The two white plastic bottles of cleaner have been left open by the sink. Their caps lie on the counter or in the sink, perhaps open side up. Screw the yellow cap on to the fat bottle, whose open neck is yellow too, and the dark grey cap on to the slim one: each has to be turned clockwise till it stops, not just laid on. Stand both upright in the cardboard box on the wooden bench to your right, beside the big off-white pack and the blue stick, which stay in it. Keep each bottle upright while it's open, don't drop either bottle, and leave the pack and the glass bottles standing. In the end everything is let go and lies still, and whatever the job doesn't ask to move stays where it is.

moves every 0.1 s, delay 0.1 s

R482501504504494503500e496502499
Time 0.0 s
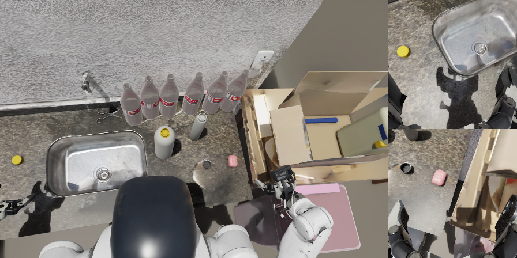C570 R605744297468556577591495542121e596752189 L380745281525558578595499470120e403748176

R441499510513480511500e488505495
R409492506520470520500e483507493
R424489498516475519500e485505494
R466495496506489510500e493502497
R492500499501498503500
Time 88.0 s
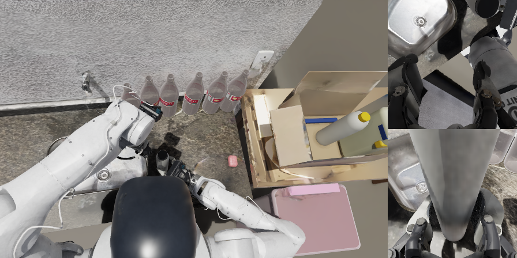C570 R499770309417520552553499585051e617745234 L479707305501600501585500447065e427635248

L454466499
L474480500
L492493502
hold
hold
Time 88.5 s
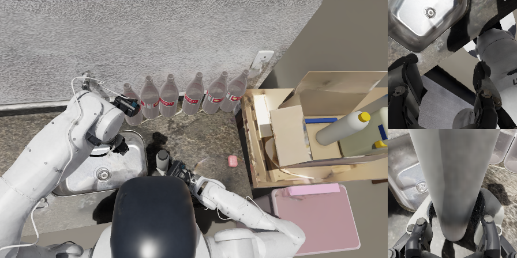C570 R499770309417520552553499585051e617745234 L465696304501600501585500448065e420634240

R500500500500500500540
R500500500500500500540
R499500500500500500540
R499499500500500500540
R499499500500500501530
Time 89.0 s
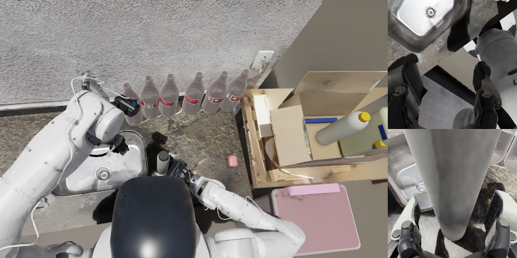C570 R499770309417520552553499585097e617745234 L465697305501600501585500448065e420634240

R500499500501500501517
hold
hold
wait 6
R503501501499500499500e501498500
R512505504498500497500e506491500
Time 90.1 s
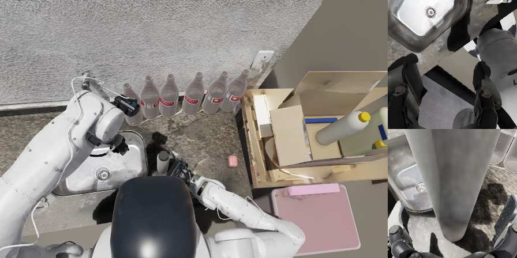C570 R499770309417519552553499585120e618744233 L465697305501600501585500448065e420634240

R525510509498501494500e511481500
R538514513497501490500e516471500
R547513515496501488500e518462501
R554509518496500487500e519454503
R555502518496499486500e517446507
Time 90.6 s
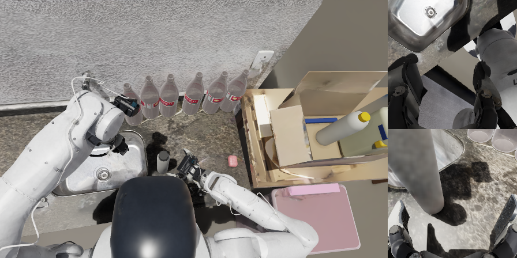C570 R515776314421534550553497585120e624731234 L465697305501600501585500448065e420634240

R552493520497498484500e513440511
R543483518498495485500e507436516
R531473518498493486500e501434520
R516466515498491487500e493432526
R497464509498488488500e485435530
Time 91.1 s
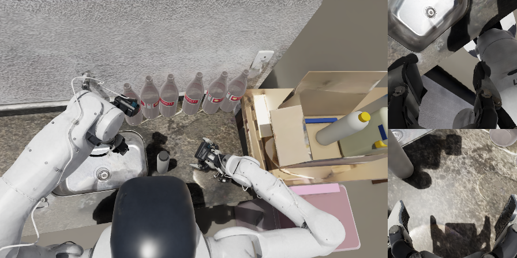C570 R535768322427555541544491589120e627701242 L465697305501600501585500448065e420634240

R481464504498485489500e478440532
R466465498498483491500e472446534
R455469490497482493500e467453534
R449474482496482494500e465461532
R448480477495482496500e465469529
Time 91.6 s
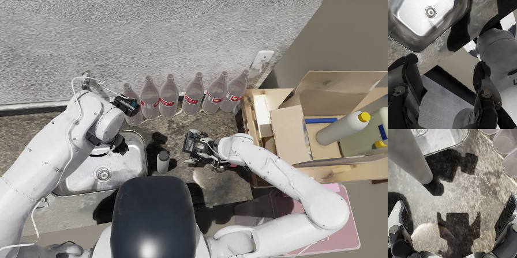C570 R521751320428567518516492598120e615673257 L465697305501600501585500448065e420634240

R451485474495483497500e467476526
R458489475496486498500e472483521
R468492478497490499500e479488514
R481496486498494499500e487493508
R493499494499497499500e494497504
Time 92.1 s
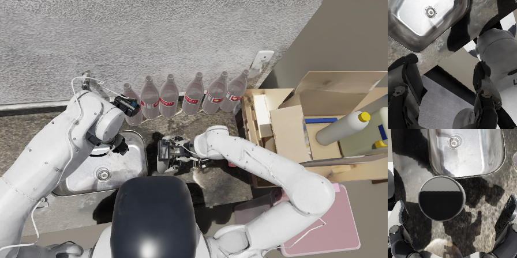C570 R501744308429570495493499600120e601663267 L465697305501600501585500448065e420634240

hold
hold
hold
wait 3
R499499500500500500460
R500499500500500500460
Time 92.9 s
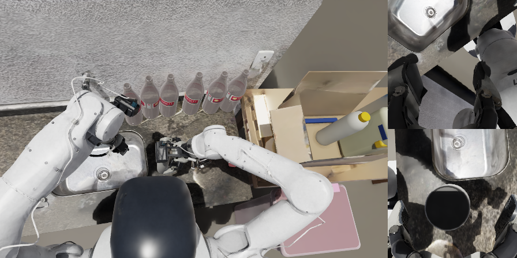C570 R500744307430571494491500600114e599662268 L465697305501600501585500448065e420634240

R500500500500500500460
R500500500500500500460
R500500501501500500460
R500500501501500500460
R500500500500500500460
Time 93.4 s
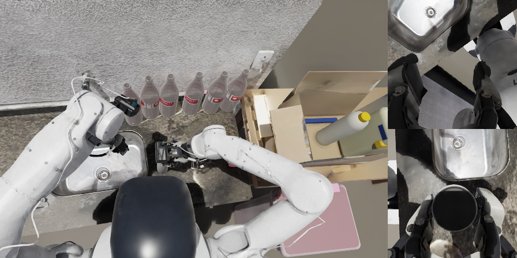C570 R500744307430571494491500600051e599662268 L465697305501600501585500448065e420634240

R500500500500500500460
R500500500500500500460
R500485500
R500470500
R499453502501508501490
